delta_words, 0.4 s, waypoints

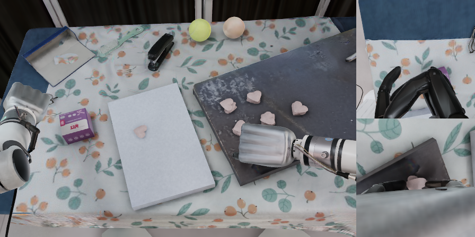R 124 696 306, -1 99 13, -99 -3 13, 30, tips -13 96 121, -24 123 139, -27 82 85, -45 82 84, -55 84 61. L -387 635 366, -12 99 -13, 6 13 99, 54, tips 32 86 125, 48 131 135, 39 81 78, 58 80 75, 65 81 52. Camera 740, -6 86 51, 100 7 0

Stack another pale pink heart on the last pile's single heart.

R down 2 near 1 tipaway 0 open 1t500499501i500501500m500500500r500500500l500500500 L left 1 tipaway 0 open 2t500501499i500499500
